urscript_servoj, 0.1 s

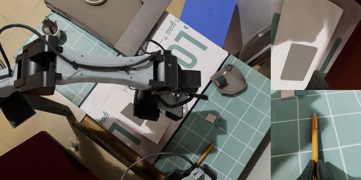R joints 20 91 21 31 7 5, 335 -207 19, 76 16 -63, 21 -98 1, 7. L joints -36 135 117 -82 25 10, 297 6 61, -38 -24 -89, -61 -66 44, 0. Camera 253 -23 822, 9 13 -99, 81 -59 0
servoj([0.3536, 1.5892, 0.3646, 0.5332, 0.1162, 0.0801]) # right
rq_move(238) # right
servoj([-0.6255, 2.3635, 2.0360, -1.4237, 0.4323, 0.1826]) # left
rq_move(255) # left

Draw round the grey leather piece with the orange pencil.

servoj([0.3580, 1.4855, 0.4121, 0.4481, 0.1232, 0.0878]) # right
rq_move(255) # right
servoj([-0.6255, 2.3635, 2.0360, -1.4237, 0.4323, 0.1838]) # left
